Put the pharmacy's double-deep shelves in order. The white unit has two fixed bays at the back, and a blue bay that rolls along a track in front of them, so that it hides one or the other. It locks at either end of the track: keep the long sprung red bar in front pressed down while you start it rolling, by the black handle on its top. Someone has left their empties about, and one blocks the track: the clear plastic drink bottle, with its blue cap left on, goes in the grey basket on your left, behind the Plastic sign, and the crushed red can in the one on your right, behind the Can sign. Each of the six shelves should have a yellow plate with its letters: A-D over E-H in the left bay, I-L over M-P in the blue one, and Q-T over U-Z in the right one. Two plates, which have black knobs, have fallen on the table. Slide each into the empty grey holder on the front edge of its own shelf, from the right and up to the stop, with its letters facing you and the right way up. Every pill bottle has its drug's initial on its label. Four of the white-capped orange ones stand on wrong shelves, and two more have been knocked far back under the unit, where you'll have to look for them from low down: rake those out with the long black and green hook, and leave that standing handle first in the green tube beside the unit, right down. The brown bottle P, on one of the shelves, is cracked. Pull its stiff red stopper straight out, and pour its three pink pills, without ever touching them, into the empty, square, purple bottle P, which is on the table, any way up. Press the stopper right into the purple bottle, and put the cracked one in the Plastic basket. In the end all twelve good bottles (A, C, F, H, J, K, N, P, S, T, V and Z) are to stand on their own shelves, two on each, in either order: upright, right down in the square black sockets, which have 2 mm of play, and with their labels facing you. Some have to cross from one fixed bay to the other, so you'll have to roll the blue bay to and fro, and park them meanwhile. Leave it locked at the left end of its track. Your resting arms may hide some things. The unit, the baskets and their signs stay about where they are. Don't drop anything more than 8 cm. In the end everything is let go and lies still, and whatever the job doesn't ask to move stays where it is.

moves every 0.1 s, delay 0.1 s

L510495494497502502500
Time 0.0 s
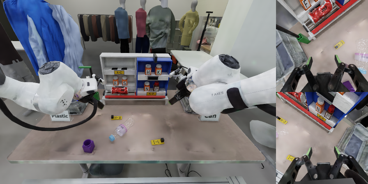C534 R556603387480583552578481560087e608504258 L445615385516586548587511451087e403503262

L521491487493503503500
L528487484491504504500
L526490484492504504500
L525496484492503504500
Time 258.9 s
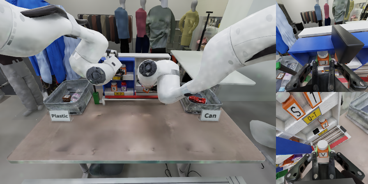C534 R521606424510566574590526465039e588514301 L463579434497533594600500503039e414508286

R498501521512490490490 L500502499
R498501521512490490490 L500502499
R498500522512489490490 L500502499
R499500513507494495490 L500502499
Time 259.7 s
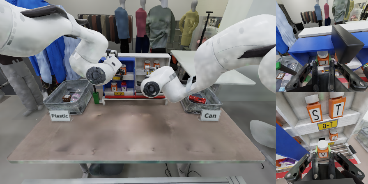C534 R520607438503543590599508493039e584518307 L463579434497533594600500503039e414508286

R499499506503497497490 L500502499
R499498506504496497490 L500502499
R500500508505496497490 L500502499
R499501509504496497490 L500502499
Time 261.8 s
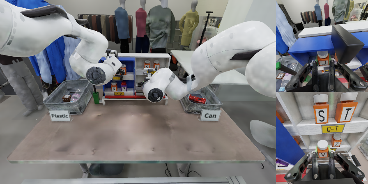C534 R520607443497534594600500503039e582521311 L463579434497533594600500503039e414508286

R499503527 L500502498500500500517
R499503526 L500497501501500500510
R499502521 L502491490
R499504518 L501493475
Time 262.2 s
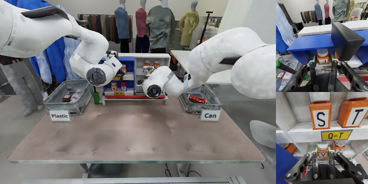C534 R520608453498534594600500503039e581526316 L463580433497534594600500503056e413507285

R500508510 L499493466
R500508504 L498493467
R500509500 L499494469
R500508500 L499494469
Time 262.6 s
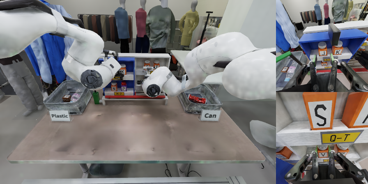C534 R520610457498535594600500503039e580529319 L464577421498534594600500503055e406505277

R500507500 L498495481
R499503500 L493498485
R500503499 L492500486
R500503499 L491498482
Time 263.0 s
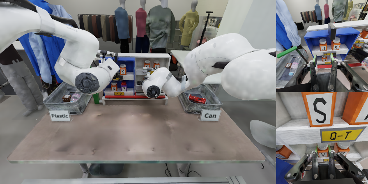C534 R520612457498534594600500503039e580530320 L463576412497534594600500503055e400504271

R500503499 L494496489
R500503499 L494499493
R500503499 L494500494
R500503499 L493499493
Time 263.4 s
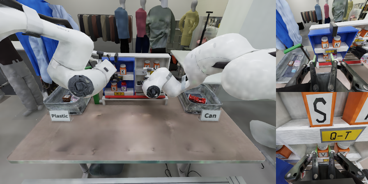C534 R520612457497534594600500503039e580530320 L460575408497534594600500503055e396504267

R500503499 L493498494
R500503499 L494499495
R500503499 L494499495
R500503499 L494499494
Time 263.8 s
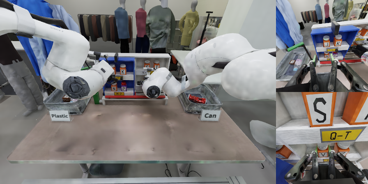C534 R520612457497534594600500503039e580530320 L458575405497534594600500503055e393504264

R500503499 L495499496
R500503499 L498499498
R500503499
R500503499
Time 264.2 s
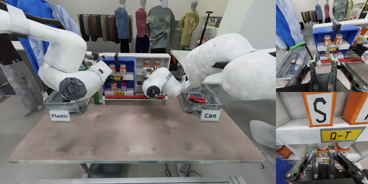C534 R520612457498534594600500503039e580530320 L457575404497534594600500503055e391504263

R500503499
R500503499
R500503499
R500503499
R500503499
R500503499
R500503499
R500503499
R500503499
R500503499
R500503499500500500516
R500502498500500500516
R500502498500500500516
R500499500500500500510
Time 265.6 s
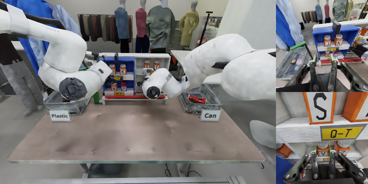C534 R520613456497535594600500503049e580529319 L457575404497534594600500503055e391504263

R500492489
R501493475
R502493465
R502493466
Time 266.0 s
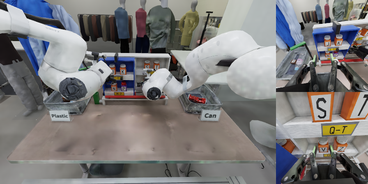C534 R519611450497535594600500503055e581526316 L457575404497534594600500503055e391504263

R502496468
R503496468
R503496467
R503496467
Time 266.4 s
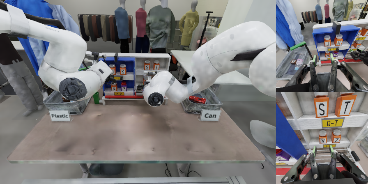C534 R520610437497535594600500503055e583519307 L457575404497534594600500503055e391504263

R502496468
R502496468
R504496467
R506496467
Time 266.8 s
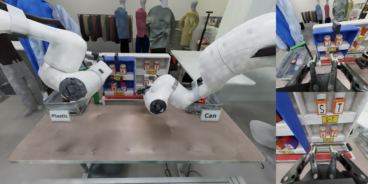C534 R520609423497535594600500503055e585514299 L457575404497534594600500503055e391504263

R505497481
R508498486
R511499487
R514498483
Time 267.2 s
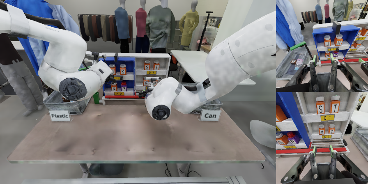C534 R522608415497535594600500503055e588511294 L457575404497534594600500503055e391504263

R508496489
R507499495
R508500496
R510499496
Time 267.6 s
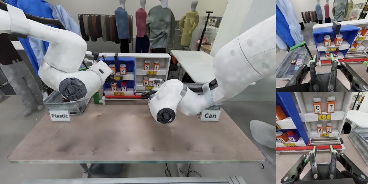C534 R526608411497535594600500503055e590509290 L457575404497534594600500503055e391504263

R508498496
R507499496
R508500496
R508498496
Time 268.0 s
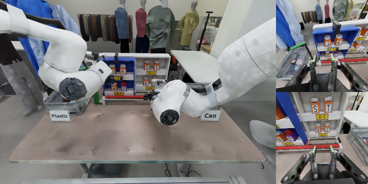C534 R529608410497534594600500503055e591508288 L457575404497534594600500503055e391504263

R506498497
R503499499
hold
hold
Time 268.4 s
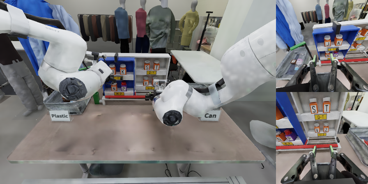C534 R531608409497534594600500503055e592507287 L457575404497534594600500503055e391504263

hold
hold
hold
hold
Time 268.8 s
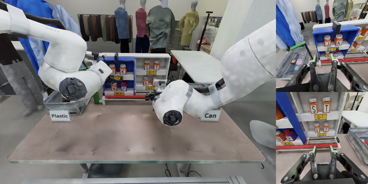C534 R531608409497534594600500503055e592507287 L457575404497534594600500503055e391504263

hold
hold
hold
hold
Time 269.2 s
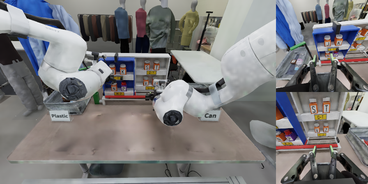C534 R531608409497534594600500503055e592507287 L457575404497534594600500503055e391504263

hold
hold
hold
hold
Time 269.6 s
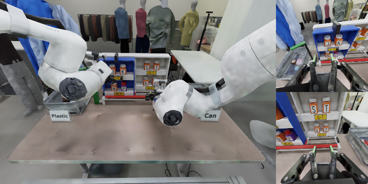C534 R531608409497534594600500503055e592507287 L457575404497534594600500503055e391504263

done
